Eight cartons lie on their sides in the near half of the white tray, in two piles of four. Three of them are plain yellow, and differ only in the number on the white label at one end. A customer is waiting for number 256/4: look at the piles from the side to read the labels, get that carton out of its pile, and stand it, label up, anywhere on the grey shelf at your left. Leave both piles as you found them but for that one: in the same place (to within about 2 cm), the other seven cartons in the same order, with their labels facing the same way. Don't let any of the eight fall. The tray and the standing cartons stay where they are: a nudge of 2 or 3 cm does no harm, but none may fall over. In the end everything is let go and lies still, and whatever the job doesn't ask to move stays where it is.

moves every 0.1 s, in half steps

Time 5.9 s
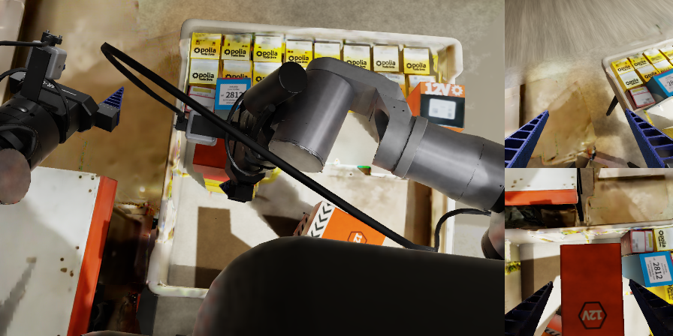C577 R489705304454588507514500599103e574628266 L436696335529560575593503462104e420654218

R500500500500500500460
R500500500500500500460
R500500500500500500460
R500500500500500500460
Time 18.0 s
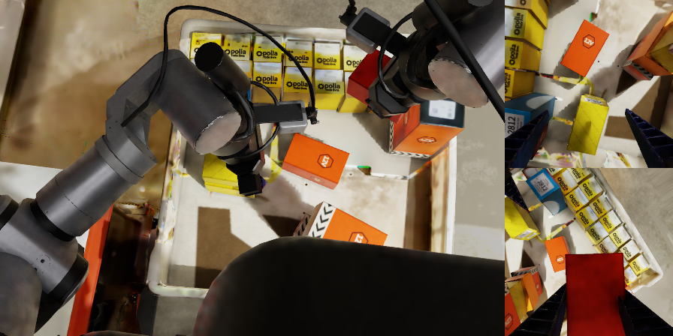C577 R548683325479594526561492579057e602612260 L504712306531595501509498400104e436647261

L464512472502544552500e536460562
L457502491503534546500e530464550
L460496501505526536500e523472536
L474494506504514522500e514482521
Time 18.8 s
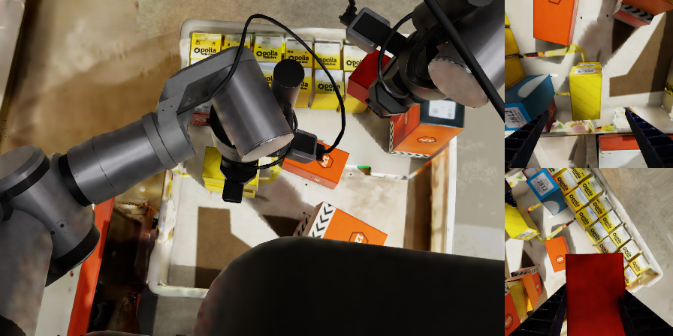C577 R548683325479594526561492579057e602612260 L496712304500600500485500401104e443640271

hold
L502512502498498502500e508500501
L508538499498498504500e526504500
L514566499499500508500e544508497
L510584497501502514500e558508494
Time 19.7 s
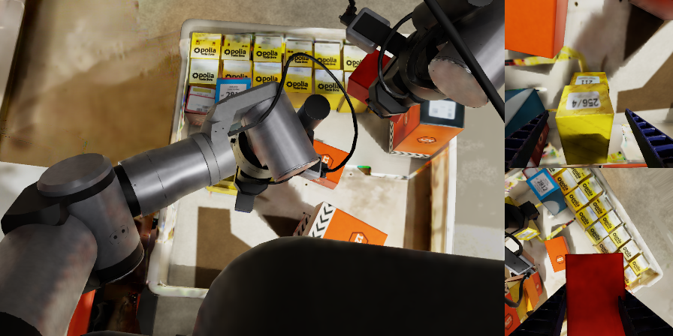C577 R548683325479594526561492579057e602612260 L497734304488599501484500401104e457642269

hold
hold
hold
hold
L502498500500500500460
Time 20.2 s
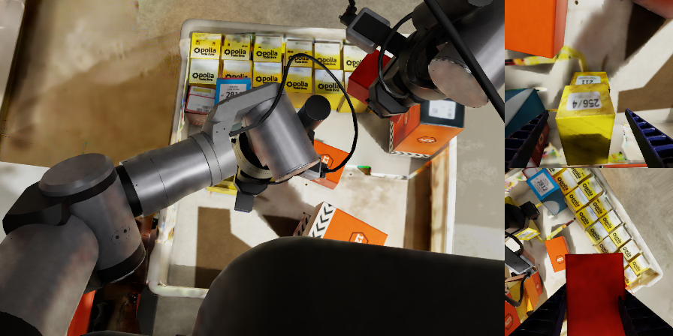C577 R548683325479594526561492579057e602612260 L497734304488599502484500401097e457642269

L500500500500500500460
L500500500500500500460
L500500500500500500460
L500500500500500500460
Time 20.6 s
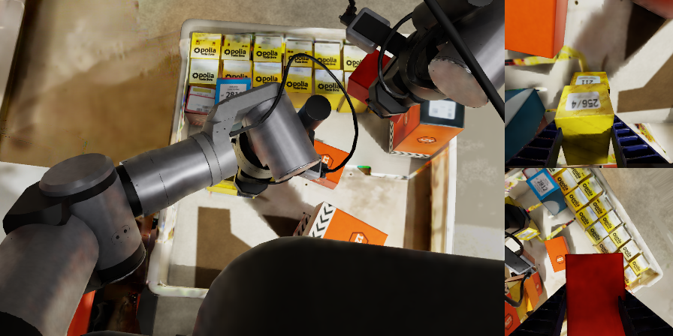C577 R548683325479594526561492579057e602612260 L497734304488599502484500401053e457642269

L500500500500500500460e499490510
L500500500500500500460e499488512
L498500500500500500460
L498496500500500500460
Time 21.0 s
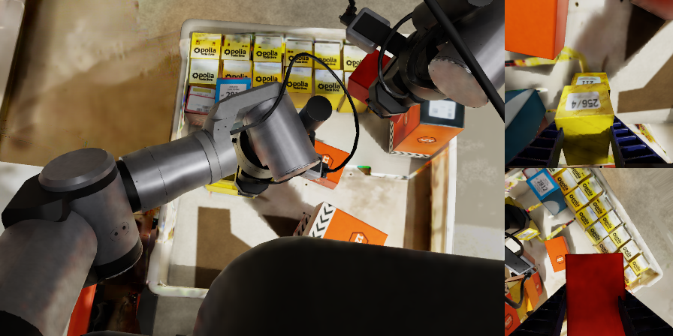C577 R548683325479594526561492579057e602612260 L497734304488599502484500401051e456641270

L498492500
L496470500500494494490
L494452500499490486490
L484440501499486480490
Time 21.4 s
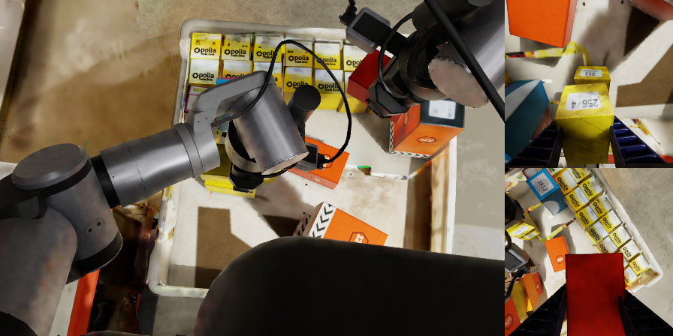C577 R548683325479594526561492579057e602612260 L495727305494600501489501401051e448640271

L478436498498484476490e404482507
L466432500498484474490e394478499
L460428501498484472490
L450422500498482468490
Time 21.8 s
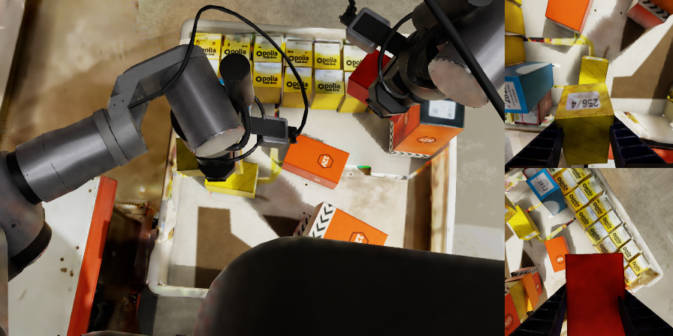C577 R548683325479594526561492579057e602612260 L487712306513599501502501400051e428637270

L442418500498480466490
L466452496499488482490
L495486492
L513500485
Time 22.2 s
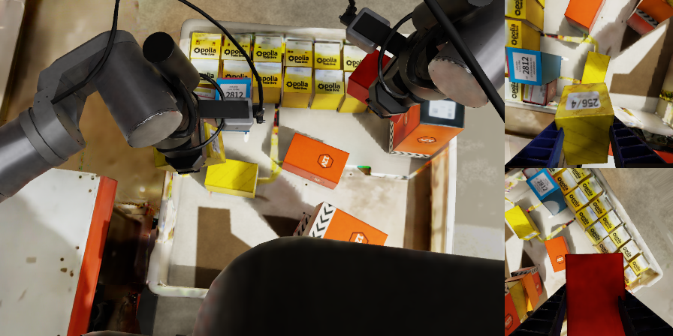C577 R548683325479594526561492579057e602612260 L480704307523597503509501400051e415634265

L505502490
L505502490
L505502490
L504500496
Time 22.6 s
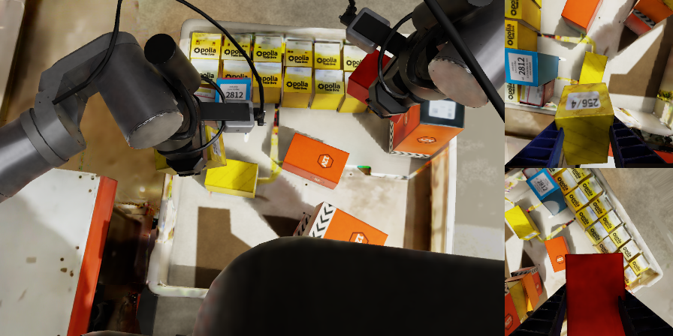C577 R548683325479594526561492579057e602612260 L481705306523597502509500400051e415633266

L504498498
hold
hold
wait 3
L502502500500498496490e496502494
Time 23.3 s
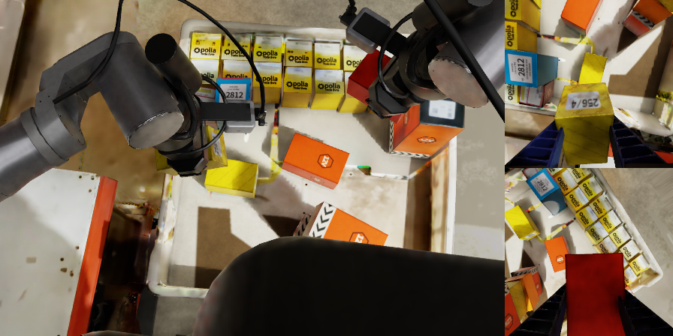C577 R548683325479594526561492579057e602612260 L481704306524597502509500400051e415634265

L506508498501494490490e489510483
L510516497503488482490e481518465
L512522499506482475490e476524448
L508522503508476471490e469528434
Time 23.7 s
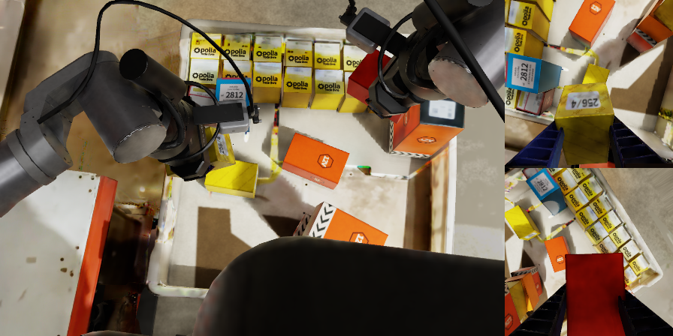C577 R548683325479594526561492579057e602612260 L484707306537592508519501402050e411637257

L500518506510472467490e466526420
L485512511514468467490e463522408
L467508514518464471490e463516400
L451500517520462473490e467508396
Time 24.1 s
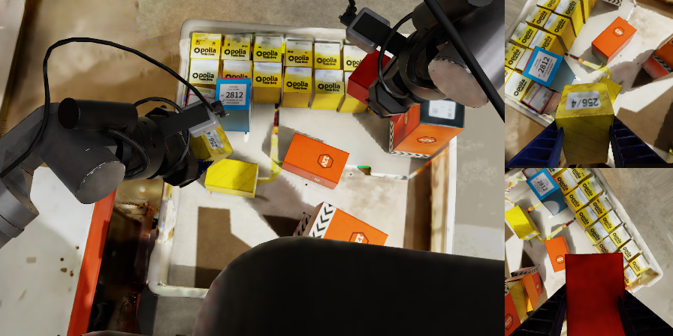C577 R548683325479594526561492579057e602612260 L480709309553579529542505410050e404641239

L435492517520464477490e471498396
L421488514523466482490e473490402
L416482510523468486490e477484407
L420480502519472491490e482480419
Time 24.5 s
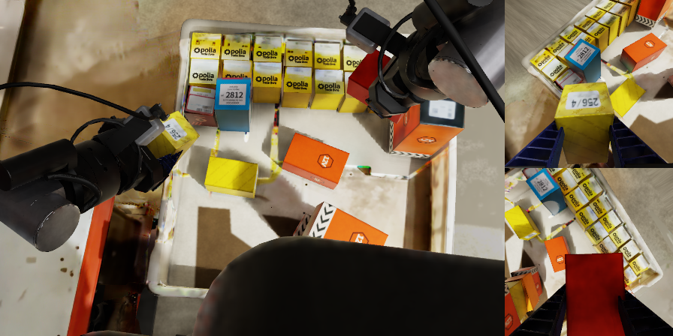C577 R548683325479594526561492579057e602612260 L465706312553566554563512423050e399639220

L430478501518478495490e487480435
L446482498514484497490e493482452
L466488498508490499490e496488472
L484496499e499496488
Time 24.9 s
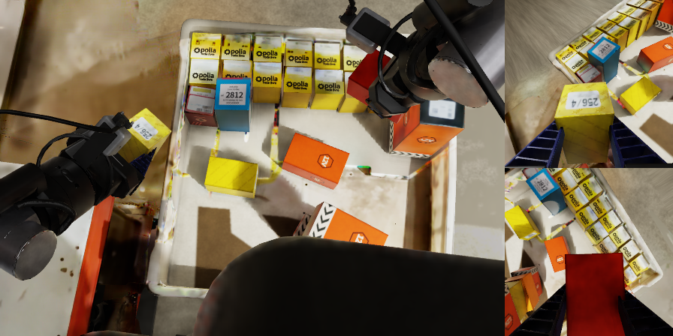C577 R548683325479594526561492579057e602612260 L456703312548561563571516431050e397636211

L496496502
L498496502
hold
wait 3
L498500502e500500500
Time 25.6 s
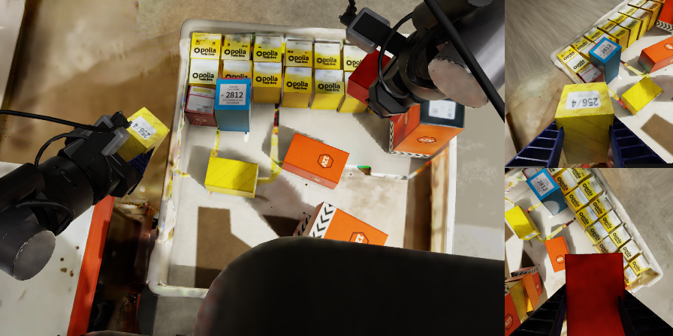C577 R548683325479594526561492579057e602612260 L456703312548560564571516431050e398636211

L497502508504494496490e504504496
L489504517507486489490e511510491
L481508521507480485490e519516487
L470514524509474481490e525520482
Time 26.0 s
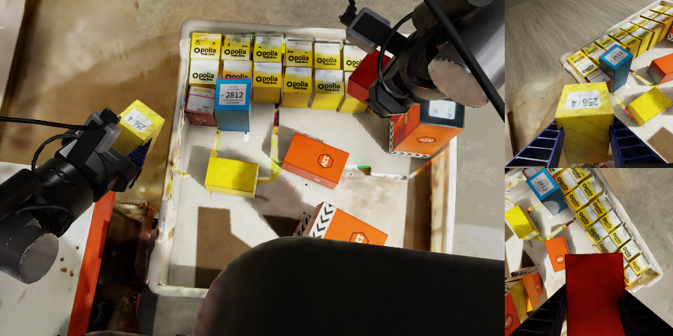C577 R548683325479594526561492579057e602612260 L453703316545552572579513441050e400638209

L460514527513470481490e529524480
L447520522513464481490e534524476
L437524514515460479490e538526475
L426528505515456481490e542526473
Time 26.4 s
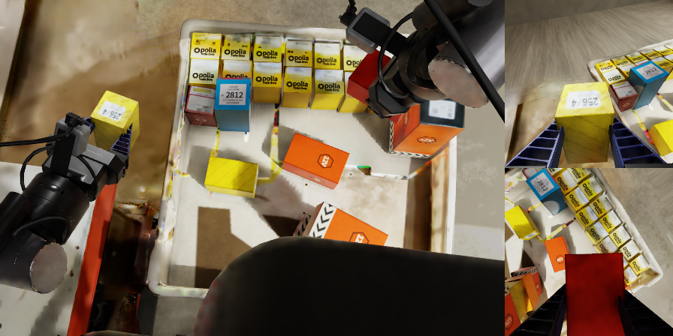C577 R548683325479594526561492579057e602612260 L442706321530537588594505466050e408643204

L419534490515454485490e548526471
L414534476515454487490e550524472
L413540460513454489490e550522474
L414540448513452491490e552520476
